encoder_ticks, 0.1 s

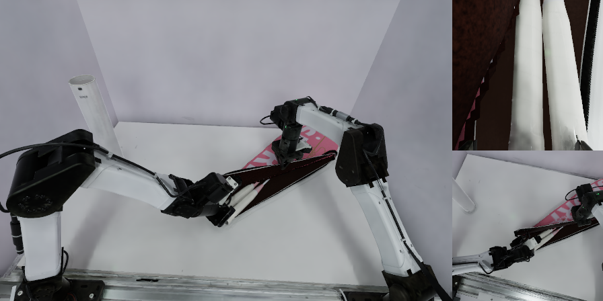R joints 24 145 135 -81 0 88, 441 -197 64, -1 0 -100, 90 44 -1, 2. L joints -63 111 61 -3 -20 -9, 265 19 54, 56 -35 -75, -68 -71 -18, 68. Camera -174 7 670, 75 1 -66, 3 -100 2
2322,3702,3585,1131,2049,3054,2,1331,3312,2746,2010,1825,1946,68

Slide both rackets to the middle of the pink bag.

2322,3702,3585,1131,2049,3054,0,1342,3365,2736,2120,1836,1961,68
